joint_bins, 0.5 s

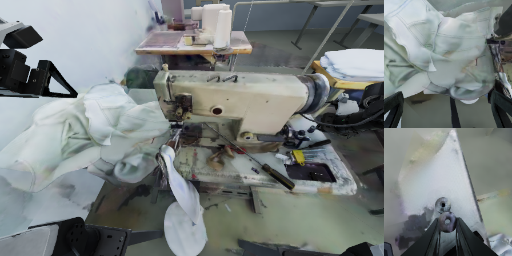R joints -24 109 69 -17 -5 -8, 427 -482 56, 52 -13 -84, -25 -97 -1, 21. L joints 13 76 99 -84 7 12, 271 354 322, 49 -1 -87, 0 -100 1, 98. Camera 61 5 476, 62 9 -78, 9 -100 -5

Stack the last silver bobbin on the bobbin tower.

129 129 129 128 128 129 43 128 128 128 128 128 128 255
